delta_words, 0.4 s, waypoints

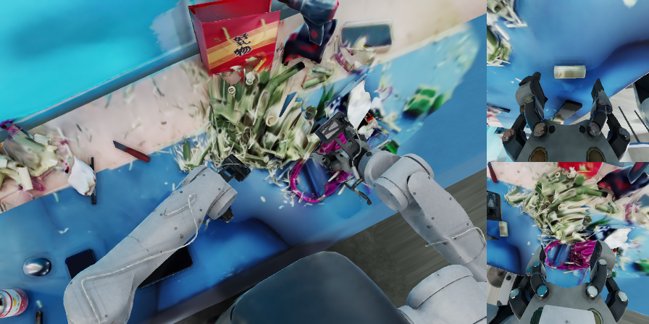R 202 1099 303, -48 70 53, 74 0 67, 90. L -72 1231 166, 0 100 1, 76 1 -65, 87. Camera 1276, 0 97 23, 100 0 0

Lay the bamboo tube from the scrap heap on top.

R right 0 tipaway 0 open 1 L right 5 down 25 near 1 tipaway 0 open 1
